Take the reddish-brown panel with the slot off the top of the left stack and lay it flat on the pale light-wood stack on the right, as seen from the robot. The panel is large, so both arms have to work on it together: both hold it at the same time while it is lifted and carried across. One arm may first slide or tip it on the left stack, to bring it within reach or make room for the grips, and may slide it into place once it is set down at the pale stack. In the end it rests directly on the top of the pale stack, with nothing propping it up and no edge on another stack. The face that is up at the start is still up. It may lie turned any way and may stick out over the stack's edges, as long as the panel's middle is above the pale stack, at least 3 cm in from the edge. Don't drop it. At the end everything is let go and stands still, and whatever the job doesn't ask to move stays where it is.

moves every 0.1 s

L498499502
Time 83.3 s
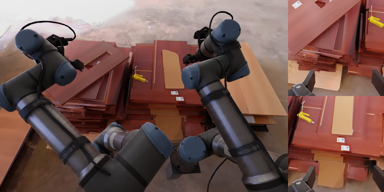C555 R566642398497589546600499508088 L410641388496589546600500508088

L492496506500499500500
L481492513500498500500
L470488521500496501500
L459487528500495501500
L451486536500494501500
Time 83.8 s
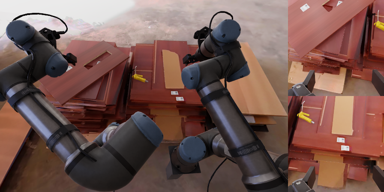C555 R566642398497589546600499508088 L398637396494589546599500513088

L441487542501493501500
L432489549501492501500
L424494554501491501500
L417500560501491501500
L411508564501490502500
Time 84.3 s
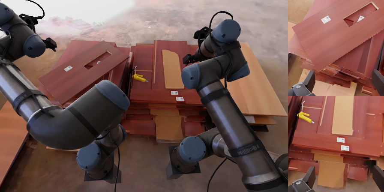C555 R566642398497589546600499508088 L365634420486588546596502526088

L407517567501490502500
L404528568501489502500
L403538569502489501500
L403549569502488502500
L405559567503488502500
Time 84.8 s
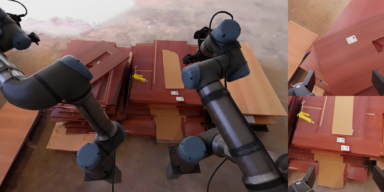C555 R566642398497589546600499508088 L321650451476586544590503543088

L409570564503489502500
L414578559503489501500
L420585553503489501500
L428590547503489501500
L436593541503489502500
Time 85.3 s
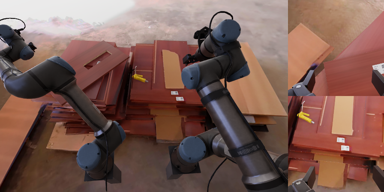C555 R566642398497589546600499508088 L288682474467584544582503557088

L444594534503490502500
L453592528504491501500
L462588522504492501500
L468581517503492501500
L475574512502493501500
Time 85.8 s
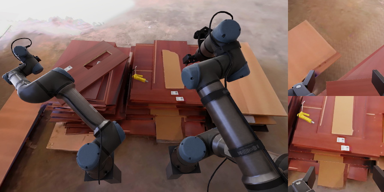C555 R566642398497589546600499508088 L265726487458580542572501569088

L482563509502494501500
L488552505502495501500
L491538503502497501500
L495523503
L498510502
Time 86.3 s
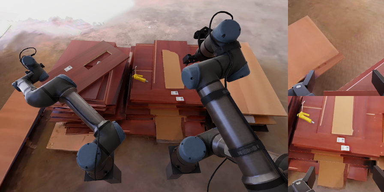C555 R566642398497589546600499508088 L261745489455579542568500573088

L499503500
hold
hold
hold
hold
L500506500500499500460
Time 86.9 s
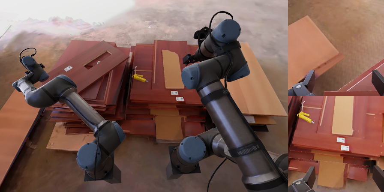C555 R566642398497589546600499508088 L260746489455579542568500573088

L500512500500499500460
L500512500500499500460
L501511501500500500460
L501512501500500500460
L500515501500500500460
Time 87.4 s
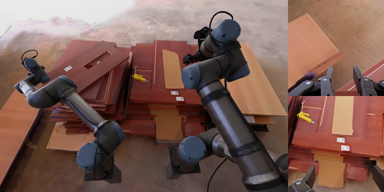C555 R566642398497589546600499508088 L260751489455579542568500574028

L500515501500500500466
L500513501500500500480
L500511501500500500492
L500508501
L500507501
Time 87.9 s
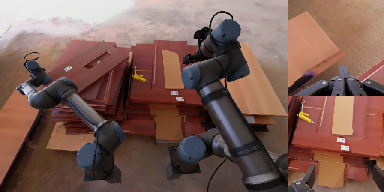C555 R566642398497589546600499508088 L260756489455579542568500574001

L503504499
L505502497
L506500495
L504495497
L504496497
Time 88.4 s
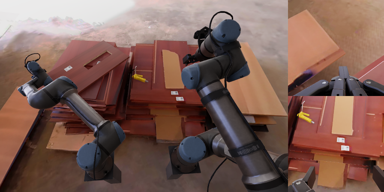C555 R566642398497589546600499508088 L262758488455579541568500574001

L504498497
L504499497
L503499497
L503500496
L503500495
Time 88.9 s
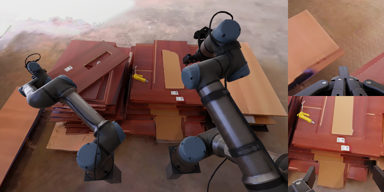C555 R566642398497589546600499508088 L263757487455579542568500574001

L504500494500499500500
L504500494
L504500493499498500500
L504501493
L505501493499498499500
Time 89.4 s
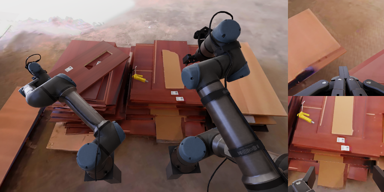C555 R566642398497589546600499508088 L265757484454579541566500575001

L505501493
L505502493
L505502493500499500500
L500500500500500500500
L500500500
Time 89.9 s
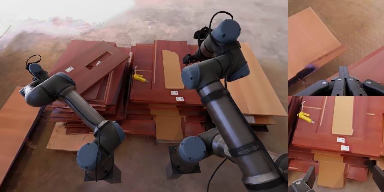C555 R566642398497589546600499508088 L267757482453579540565500576001

L497500504
hold
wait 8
L501501500
L502501499
L504501499500499500500
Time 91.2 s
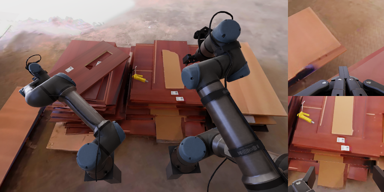C555 R566642398497589546600499508088 L266757482454579540566500575001

L504499499
L504498499
L504498499
L504499499500499499500
L504499499
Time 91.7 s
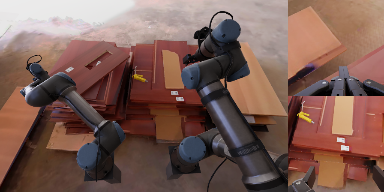C555 R566642398497589546600499508088 L267757481453579540565500576001

L504499498
L504499497499499499500
L504499497
L504499496
L505499496499499499500
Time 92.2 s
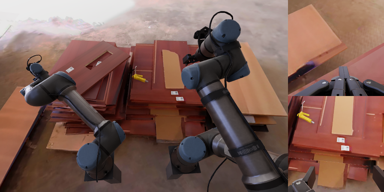C555 R566642398497589546600499508088 L269757480453580539564500577001

L504500496
L504500495498499499500
L504500495
L504500494498499498500
L504500495
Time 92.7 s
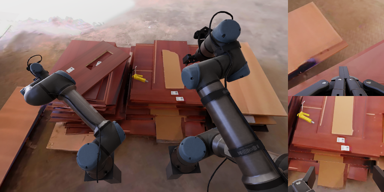C555 R566642398497589546600499508088 L270757478454581537563500578001

L504501494
L504501494499499499500
L504501494
L504501494499498498500
L505501494
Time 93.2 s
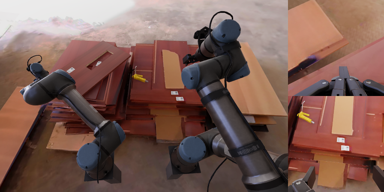C555 R566642398497589546600499508088 L272757476455582536562500579000

L504501494499498498500
L504501494
L504501494498499498500
L505501493
L505502493498499498500
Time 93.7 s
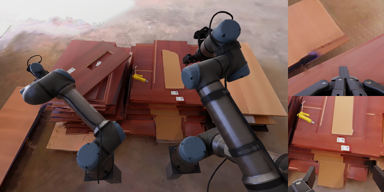C555 R566642398497589546600499508088 L273757475456583534561500580000

L504502493
L504502494499498499500
L504502494499498499500
L500500500500500500500
L500500500
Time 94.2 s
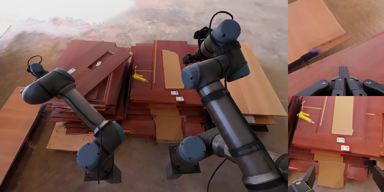C555 R566642398497589546600499508088 L275757472456584533559500581000

L495500507
L495499505
L497499503
hold
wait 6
L502498500498500498500
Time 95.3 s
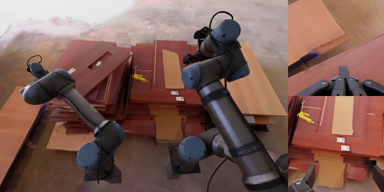C555 R566642398497589546600499508088 L274757474456584533560500580000

L504498499496499496500
L504498498495499494500
L504498498496500494500
L503498499496500494500
L503498499496500495500
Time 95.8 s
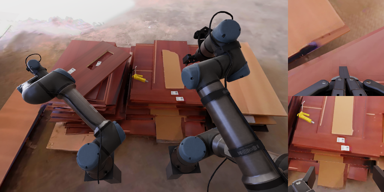C555 R566642398497589546600499508088 L276757473463589527560500580000

L502499499496500495500
L503502498496500494500
L502502498496500494500
L502503497495499494500
L502504497496500495500
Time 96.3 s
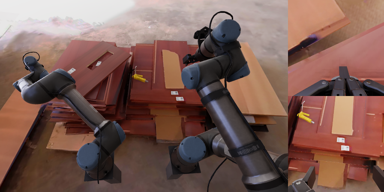C555 R566642398497589546600499508088 L277756473471593521559500581000

L503504496497499496500
L504504496499500497500
L504505495498499497500
L504504495498499497500
L504504494498499498500
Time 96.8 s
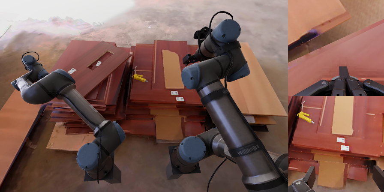C555 R566642398497589546600499508088 L278756472475595518558500581000

L504504495498499498500
L505504494498500498500
L504503494498499497500
L504503495498499497500
L504503495498499497500
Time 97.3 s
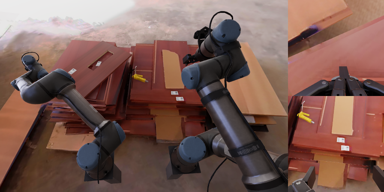C555 R566642398497589546600499508088 L279757470477596516557500582000

L504503495
L504503494499499498500
L505503494498499497500
L505502494498499497500
L504502495498499498500
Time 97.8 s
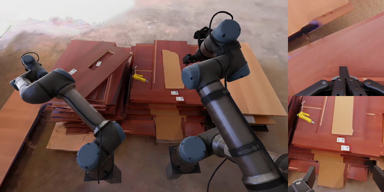C555 R566642398497589546600499508088 L281757468480597514556500583000

L504502495499499498500
L504503495498499497500
L505502495498499497500
L505502495498499497500
L505503495
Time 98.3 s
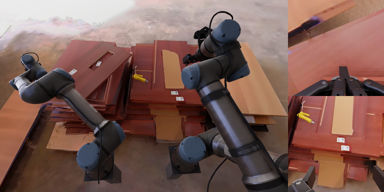C555 R566642398497589546600499508088 L282757466482598512555500584000

L506503494498499498500
L505502494498499498500
L505502494498499497500
L505501495499499497500
L505501495
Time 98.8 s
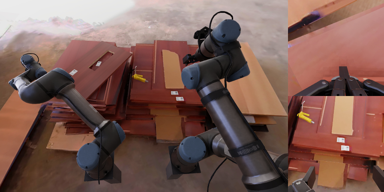C555 R566642398497589546600499508088 L284757464485598510554500584000

L505501495499499498500
L505502495498499498500
L505502495498499497500
L505501495498499497500
L505501495499499497500
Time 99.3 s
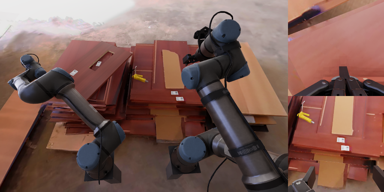C555 R566642398497589546600499508088 L286758462488599508553500585000

L505500495
L505501495499499498500
L505501495
L505502495498499497500
L505501495498499497500
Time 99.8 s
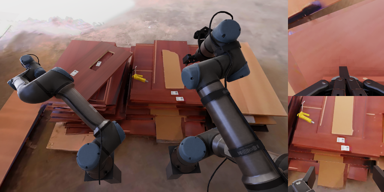C555 R566642398497589546600499508088 L288757460490599506551500586000

L505501495498499497500
L505503495
L505502494499499498500
L506502494499499497500
L505500495
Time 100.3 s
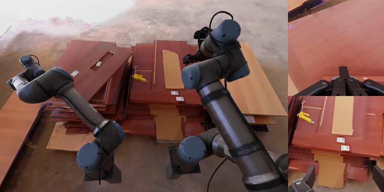C555 R566642398497589546600499508088 L289758458493600504550500587000

L505501495499499499500
L505501495
L506501495
L506500495500499499500
L506500495
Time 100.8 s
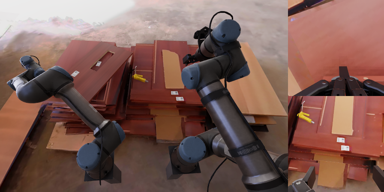C555 R566642398497589546600499508088 L291758456494600503549500587000

L506501495500498499500
L506501495
L505501495
L505500495
L506501494500499500500
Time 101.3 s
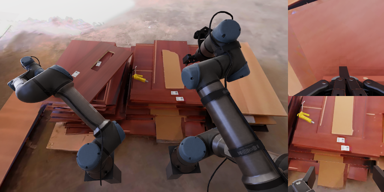C555 R566642398497589546600499508088 L293758454494600503548500588000

L506500494
L506501495500498500500
L505500495
L504501497
L504501496
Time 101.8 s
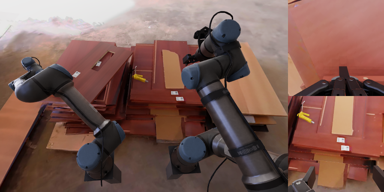C555 R566642398497589546600499508088 L295758453493600504546500589000

L504501497
L505501496499499499500
L504500497
L504500497
L504500497
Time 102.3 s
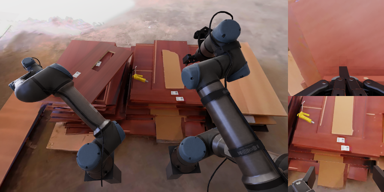C555 R566642398497589546600499508088 L297758451494600503545500589000

L503500497
L503500497500499500500
L503501498
L503501498
L503501498
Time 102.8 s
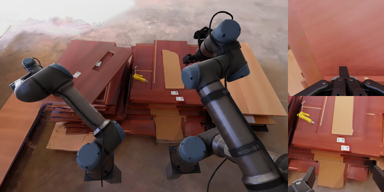C555 R566642398497589546600499508088 L298758450493600503544500590000

L503500497
L503500497
L503500497
L503501498500499500500
L503501498
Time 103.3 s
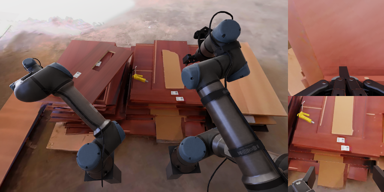C555 R566642398497589546600499508088 L298758450493600503544500590000

L503501497
L503500498
L502500499
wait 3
L502500499
L502500499
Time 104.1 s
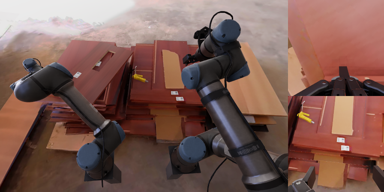C555 R566642398497589546600499508088 L299758449493600503543500590000

L503500498
L503500498
L504500497
L505500497500499499500
L505501496
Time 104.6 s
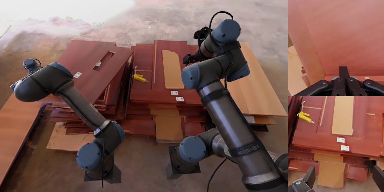C555 R566642398497589546600499508088 L300758448493600503543500590000

L506501496
L505501496500499500500
L506500495
L506500495
L506500495499499499500
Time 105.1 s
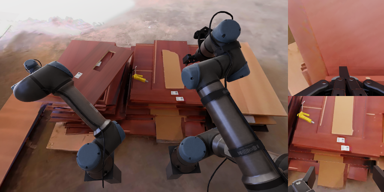C555 R566642398497589546600499508088 L303758446493600503542500591000

L506500496
L506500496499498500500
L506500496
L506501496
L506501495500499499500
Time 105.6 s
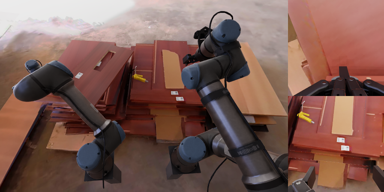C555 R566642398497589546600499508088 L304758445493600503540500592000

L507501495
L506500495
L506500495500499500500
L506500496
L506500496
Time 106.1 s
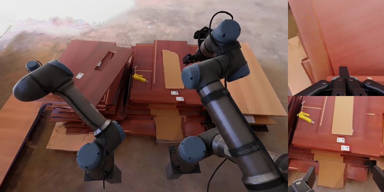C555 R566642398497589546600499508088 L307758443493600503538500592000

L506500496500499500500
L506501496
L506501496500498499500
L507501496
L507500495
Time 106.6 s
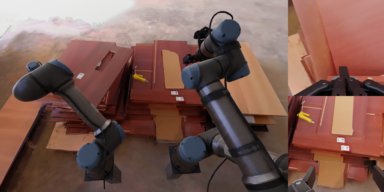C555 R566642398497589546600499508088 L309758441494600503536500593000

L507500495
L506500496500499500500
L506501496
L506501496499498500500
L507501495
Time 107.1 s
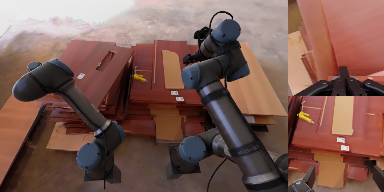C555 R566642398497589546600499508088 L311758440493600503535500594000

L507500495
L507500495
L506501496500499500500
L507501496
L507501496500498499500
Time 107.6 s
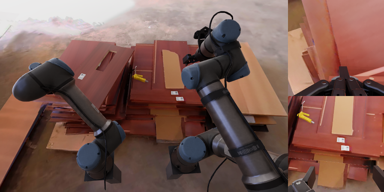C555 R566642398497589546600499508088 L314758437493600502533500594000

L507500496
L504501498
L501501500
L496498502
L494495502
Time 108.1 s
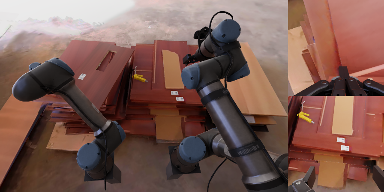C555 R566642398497589546600499508088 L314757437494600502533500595000

L495491501
L496487501
L496483501
L496483502
L497490501
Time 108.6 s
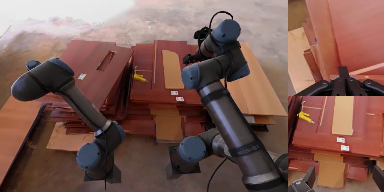C555 R566642398497589546600499508088 L313752438494600502533500595000

L499496501
hold
hold
L500494500
L504482500501503500500
L509463499503506500500
